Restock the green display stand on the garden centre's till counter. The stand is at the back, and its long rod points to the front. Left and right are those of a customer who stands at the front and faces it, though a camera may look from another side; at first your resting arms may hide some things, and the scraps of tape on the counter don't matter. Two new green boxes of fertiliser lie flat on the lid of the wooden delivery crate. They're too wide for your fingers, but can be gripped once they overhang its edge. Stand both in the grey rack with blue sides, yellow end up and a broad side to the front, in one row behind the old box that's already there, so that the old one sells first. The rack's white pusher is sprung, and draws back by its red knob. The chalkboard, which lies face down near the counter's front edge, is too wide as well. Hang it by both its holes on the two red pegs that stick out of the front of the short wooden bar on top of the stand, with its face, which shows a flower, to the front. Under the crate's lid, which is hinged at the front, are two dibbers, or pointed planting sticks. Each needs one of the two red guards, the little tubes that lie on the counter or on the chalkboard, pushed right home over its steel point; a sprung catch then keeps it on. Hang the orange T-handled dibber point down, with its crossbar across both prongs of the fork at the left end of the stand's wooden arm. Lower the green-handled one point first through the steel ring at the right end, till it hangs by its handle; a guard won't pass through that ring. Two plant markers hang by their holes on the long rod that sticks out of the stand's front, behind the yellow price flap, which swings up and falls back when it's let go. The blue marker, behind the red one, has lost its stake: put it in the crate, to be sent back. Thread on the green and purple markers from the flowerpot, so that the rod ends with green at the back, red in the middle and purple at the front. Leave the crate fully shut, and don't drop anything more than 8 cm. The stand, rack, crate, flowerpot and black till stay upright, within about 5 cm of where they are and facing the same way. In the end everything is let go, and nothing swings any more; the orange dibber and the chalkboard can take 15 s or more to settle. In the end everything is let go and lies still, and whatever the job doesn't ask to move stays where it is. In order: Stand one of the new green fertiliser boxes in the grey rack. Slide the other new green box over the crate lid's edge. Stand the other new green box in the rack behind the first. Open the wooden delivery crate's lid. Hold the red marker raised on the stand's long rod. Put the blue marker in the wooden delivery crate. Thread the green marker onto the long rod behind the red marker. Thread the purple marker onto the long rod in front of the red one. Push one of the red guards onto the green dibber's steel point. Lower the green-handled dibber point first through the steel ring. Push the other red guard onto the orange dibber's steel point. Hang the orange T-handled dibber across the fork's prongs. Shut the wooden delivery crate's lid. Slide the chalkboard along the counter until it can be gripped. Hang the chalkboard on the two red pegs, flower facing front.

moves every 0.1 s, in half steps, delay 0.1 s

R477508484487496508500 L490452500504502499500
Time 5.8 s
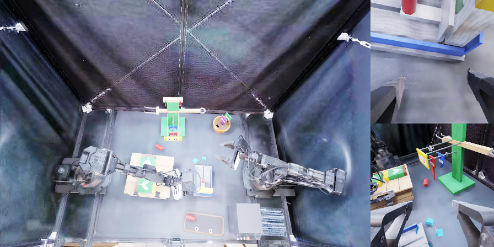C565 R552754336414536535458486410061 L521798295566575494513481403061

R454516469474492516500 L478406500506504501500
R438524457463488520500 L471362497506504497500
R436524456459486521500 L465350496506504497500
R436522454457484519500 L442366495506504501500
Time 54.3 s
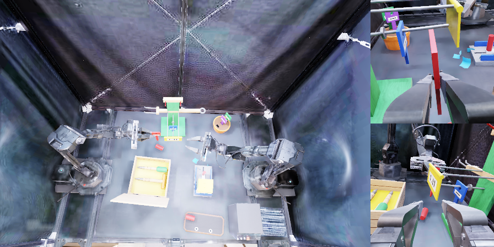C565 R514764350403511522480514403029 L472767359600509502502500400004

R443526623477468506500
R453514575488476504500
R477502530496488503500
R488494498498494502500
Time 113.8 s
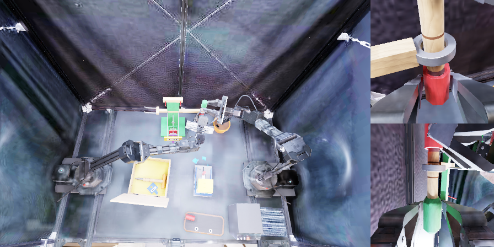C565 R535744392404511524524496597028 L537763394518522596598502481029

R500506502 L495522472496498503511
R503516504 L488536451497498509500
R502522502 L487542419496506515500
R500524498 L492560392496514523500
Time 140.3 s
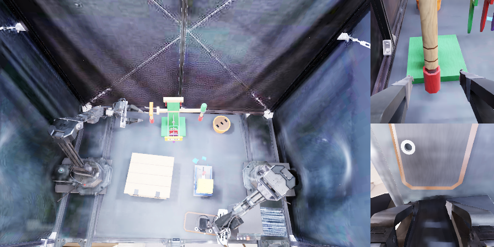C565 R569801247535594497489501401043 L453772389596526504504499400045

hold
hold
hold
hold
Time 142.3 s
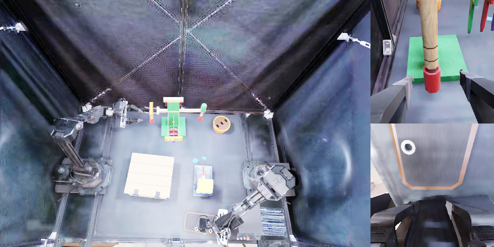C565 R569801247535594497489501401043 L453772389596526504504499400045

hold
hold
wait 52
R502508502
R505514503
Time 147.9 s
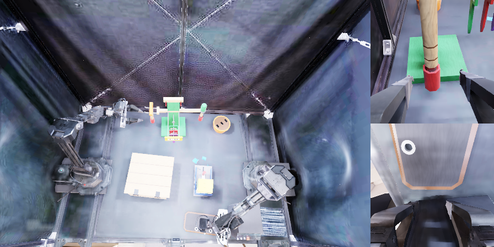C565 R569801247534594497489501401043 L453772389596526504504499400045

R509518505
R513522506
R513524506
R511524506
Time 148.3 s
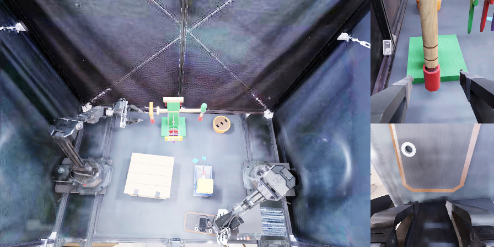C565 R568803247533594496489499401043 L453772389596526504504499400045

R511526504
R511526506
R509522507
R507518507
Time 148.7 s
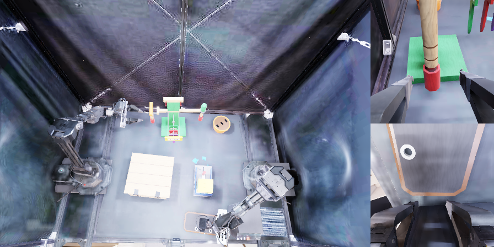C565 R568805247533594496489499401043 L453772389596526504504499400045

R495514509
R484512511502498498500
R468510513502496502500
R457510519503496506500
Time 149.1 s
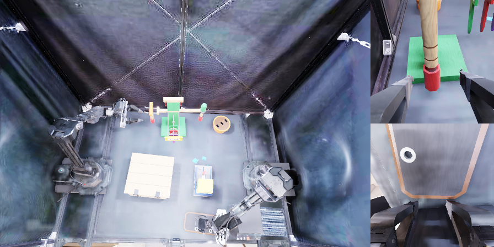C565 R566805247533594496491499400043 L453772389596526504504499400045

R445512523504496512500
R437512523502496514500
R429512524503494516500
R423512525503494518500
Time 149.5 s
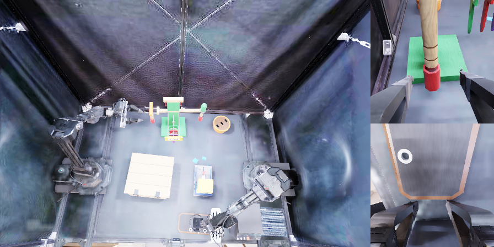C565 R558806249526596498494499400043 L453772389596526504504499400045

R423512523503494516500
R420512521502494514500
R422510521503494508500
R422510519503494506500
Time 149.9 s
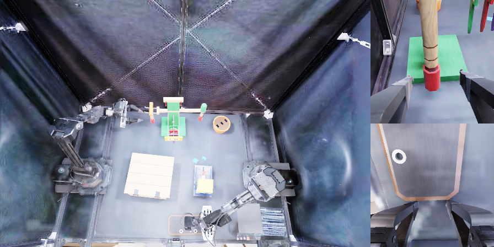C565 R543806252516599499499499400043 L453772389596526504504499400045

R424510517
R423508515
R423508513502498502500
R423508511
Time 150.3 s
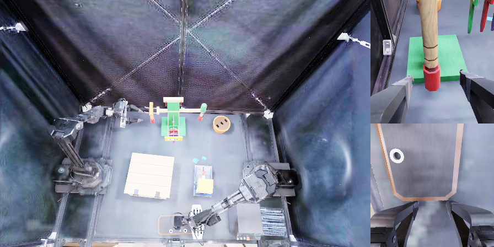C565 R531806253515599500501500400043 L453772389596526504504499400045

R424506508501500504500 L496490462499506508500
R424508508501502504500 L489480423497512517500
R420508509501502508500 L489476396497516521500
R420508509502502510500 L494480388500518522500
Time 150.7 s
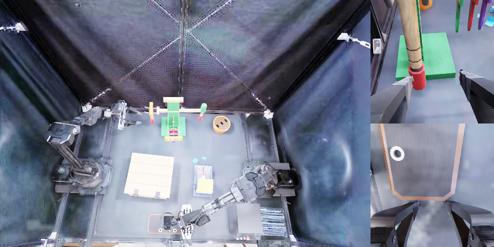C565 R517807253511599500501500400043 L451769380594533500500498400045

R420508509502500512500 L501482384504522524500
R421508511500500512500 L505484382506526523500
R421508511500502512500 L509488381510530525505
R421508511502502512500 L509490385512530524505
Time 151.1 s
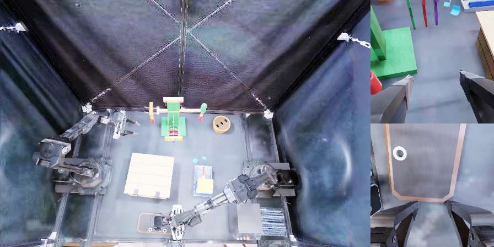C565 R504807253504600500501500400043 L451764360588546489487502401047

R423508513502502512500 L509490385516532522500
R429510512502500510500 L509492385518536521500
R435508513502502510500 L510492387521538519500
R441508514501502508500 L510492389521540519500
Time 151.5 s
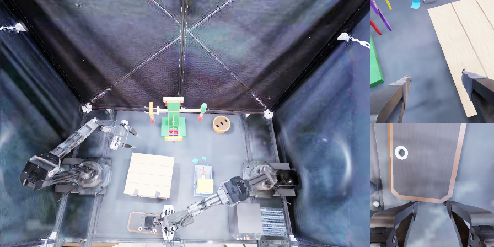C565 R492807253497600500502500400043 L452760340579558478466511407050

R445508513501502508500 L508494389521544517500
R447510513501500508500 L508494389521546517500
R478490514 L508498391519548517500
R507474515 L511500393519550517500
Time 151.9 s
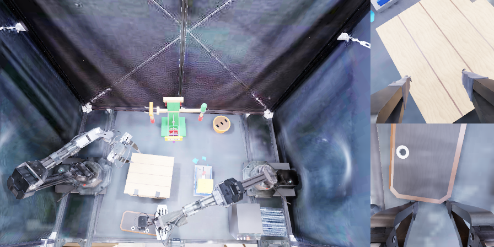C565 R484807253493600500502500400043 L453759319564569466441516421050

R549442516502498500500 L509508395517552517506
R582412515502496498500 L509514393517552519506
R606400515500492500500 L509522395518552521500
R624408514500490498500 L509528395520552521500
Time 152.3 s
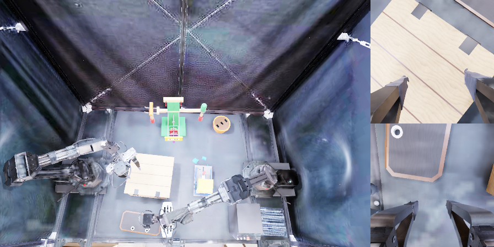C565 R494799256496600501502502400043 L453760302546578457420516442055

R637430518499488496500 L509532397522550521500
R644446525501488496500 L511534397523548518500
R645460531501488496500 L511538397527544516500
R647464533500488498500 L511544397529542514500
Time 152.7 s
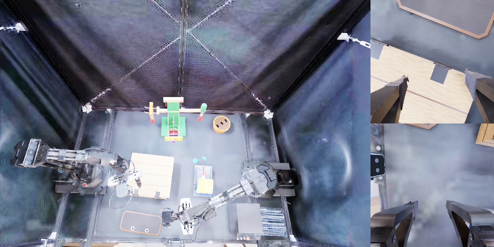C565 R518787260498600502509502400043 L452766284523587457405510470055

R647468533498486500500 L515556404531538513500
R647472533496484503500 L514568413533534513500
R597486521498490502500 L516582426535528515505
R546500509 L516592435536524512505
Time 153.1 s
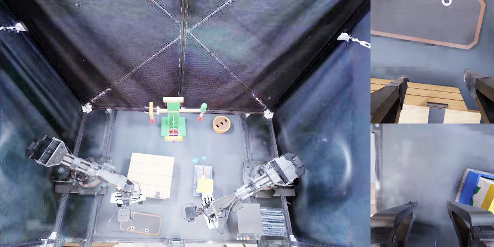C565 R544779266496600500517500402043 L453777267504596473400502495057

R515508506 L514564459523514506500
R507510503 L511530480511508502500
R505508503 L513510494
R504508501 L512506496
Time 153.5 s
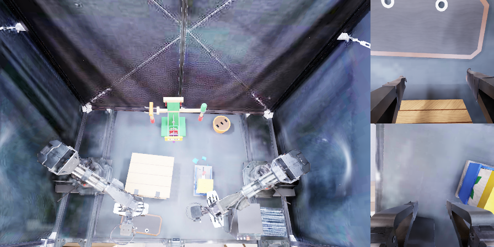C565 R545779266497600500518500402043 L453784262499598482400499501060

R502506502 L512504496
R502506500 L510504496
L506504497
L504502497
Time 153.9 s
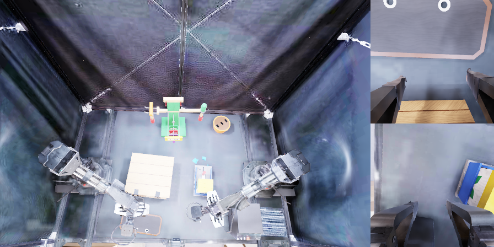C565 R546780267497600500518501402043 L454785262499599483400499502060

hold
hold
hold
hold
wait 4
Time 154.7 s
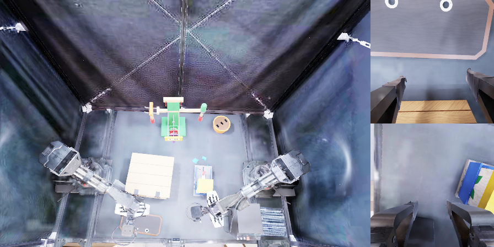C565 R546780266497600500518501402043 L454785262499599483400499502060

L514522512520506499500
L526544524540514497500
L529558528548520496500
L529560528548522496500
L520560521532514497500
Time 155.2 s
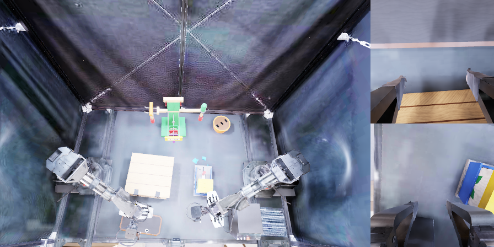C565 R546780266497600500518501402043 L460794266501600508401500511060

L510558513518508499500
L505546505508502499500
L499538504
L492530503
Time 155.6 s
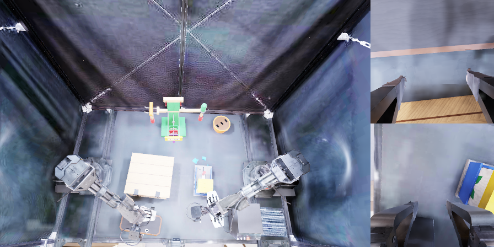C565 R546780266497600500518501402043 L462802267502599515401500514060

L490526504
L487518494
L485510484502498502500
L483504472502494502500
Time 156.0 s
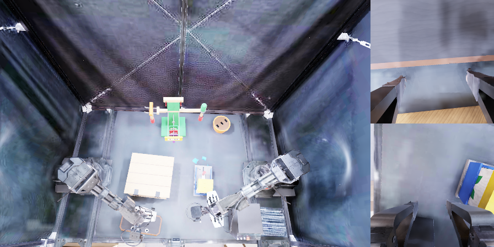C565 R546780266497600500518501402043 L461806265502599515401500513060

L484502466502490502500
L486500464500488500500
L486500464500488500500
L488498463500490500500
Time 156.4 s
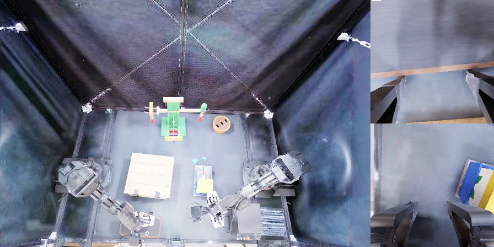C565 R546780266497600500518501402043 L459806259501599516400500506060

L488498462500492500500
L488498462
L490498461
L492498461
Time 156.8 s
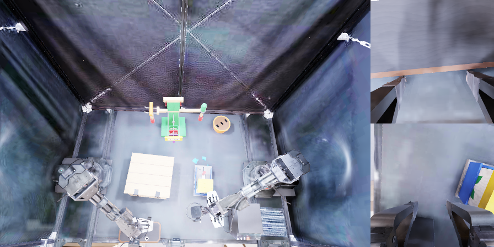C565 R546780266497600500518501402043 L458806253500599516400500502060

L492498461
L495472483504490497500
L496446501505482493500
L498412500509464478500
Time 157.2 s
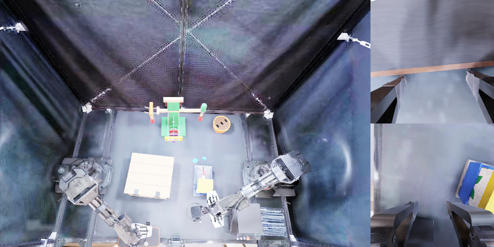C565 R546780266497600500518501402043 L457804249499598518400500497060

L496386488512450464500
L480398453515452457500
L465422425517458455500
L456452406518462450500
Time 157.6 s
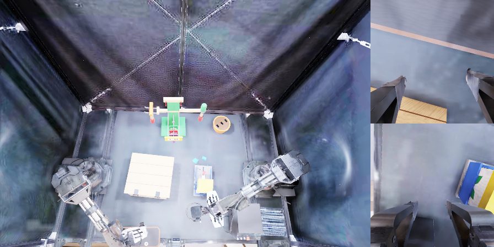C565 R546780266497600500518501402043 L454788242514595529409524466060

L452478403520462448500
L454498402517460442500
L456506404514458435500
L466534427513454429500
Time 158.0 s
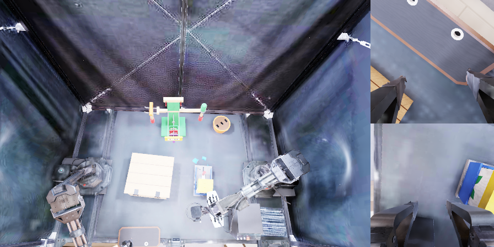C565 R546780266497600500518501402043 L446788227532584543431552450060

L473560448516452424500
L489580482517452420500
L501584504517452416500
L508550509511472445500
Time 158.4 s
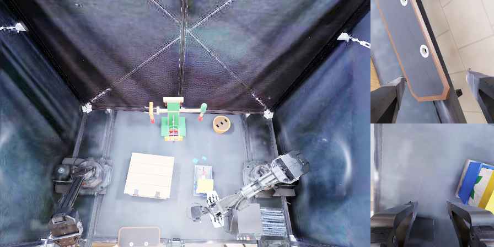C565 R546780266497600500518501402043 L441804219551556565486580442060

L507510505506490475500
L506486499500498490500
L506484499499498492500
L506484499499500492500
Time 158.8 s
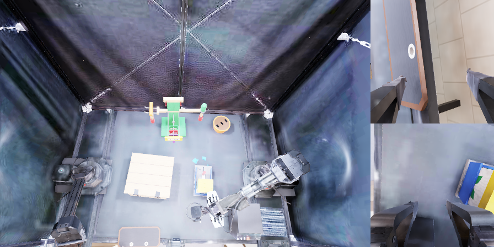C565 R546780266497600500518501402043 L441807219552550569495583444060

L506484501501500494500
L502486502
L502490502
L502492500
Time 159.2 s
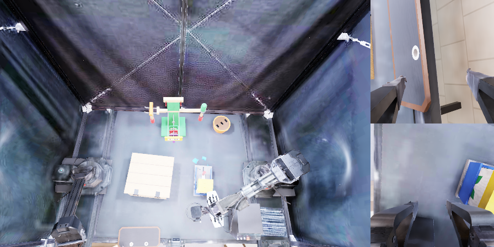C565 R546780266497600500518501402043 L442806219553548570497583444060

L502492500
L500494500
L500496498
L500496498
L500496498
L500496498
L500496500
hold
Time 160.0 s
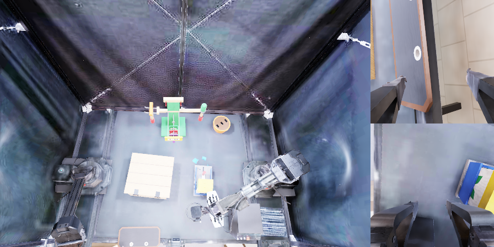C565 R546780266497600500518501402043 L442806219553548570498583444060

hold
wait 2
L503506516500496500500
L505510532
L504508536500496500500
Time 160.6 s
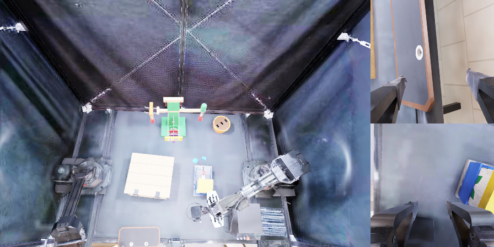C565 R546780266497600500518501402043 L442806221553548570499583444060

L506506536
L506502536
L504502534
L502500522500498502486
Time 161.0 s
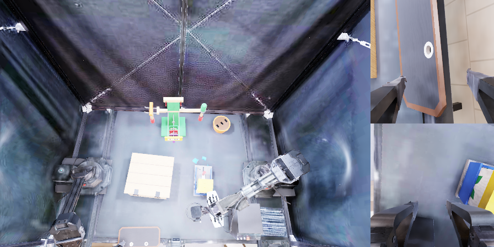C565 R546780266497600500518501402043 L442806227553548570499583444060

L502502514500498502486
L503502508500498502480
L503500508500498502487
L503500508500498502482
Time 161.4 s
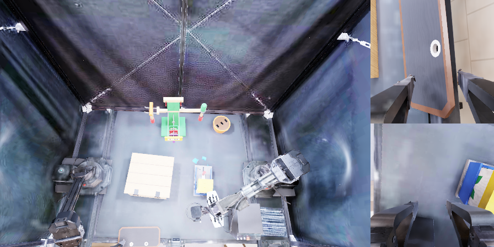C565 R546780266497600500518501402043 L442805228552548570499583444039

L503496508500498500488
L503490508500498502484
L504484510500498502489
L502480514502498502489
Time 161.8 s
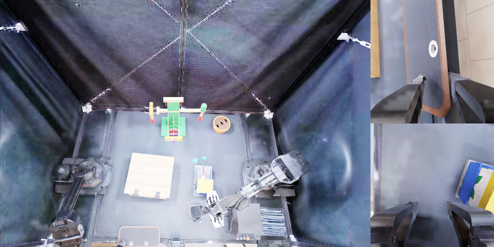C565 R546780266497600500518501402043 L442803228552549570500582443016

L503476516502500502494
L503476518504500501494
L505476517
L505478519504500501492
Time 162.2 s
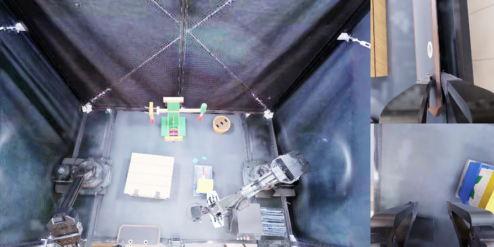C565 R546780266497600500518501402043 L442799229552549570500582443007

L503478520502498502493
L505486515502500502494
L504494510
L503470508
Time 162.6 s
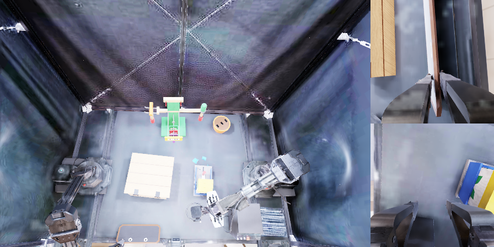C565 R546780266497600500518501402043 L442795231552549570500582443005

L503444506
L503422508502498502495
L506416509501498504496
L513402528487498518496
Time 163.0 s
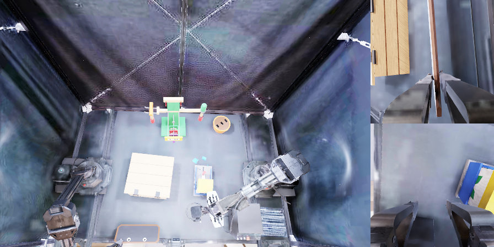C565 R546780266497600500518501402043 L441783232551549570499582443005

L520386547475498531496
L525380567463498534496
L524384575459500535496
L528396585457500531496
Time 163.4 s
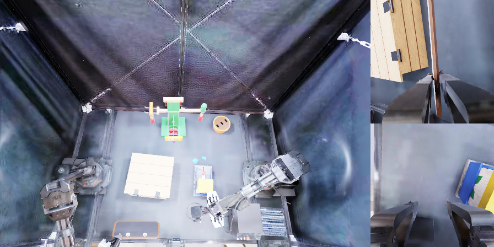C565 R546780266497600500518501402043 L445761241540571558484567428005

L531404590456500529496
L540424605460496525496
L545440614463492520496
L550454619464488516496
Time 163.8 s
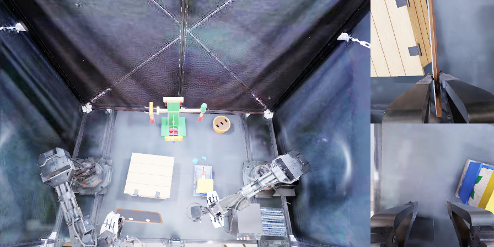C565 R546780266497600500518501402043 L451744260527589536477542412005

L552462621465486512496
L555468623468484505496
L557468622470484501496
L558468620473486496496
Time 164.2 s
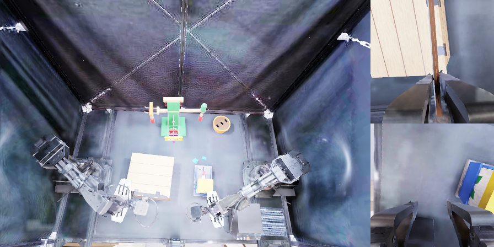C565 R546780266497600500518501402043 L459735283521596519485522404005

L562464619474484490496
L566460621477486484496
L569460622479488481496
L567464625483492481496
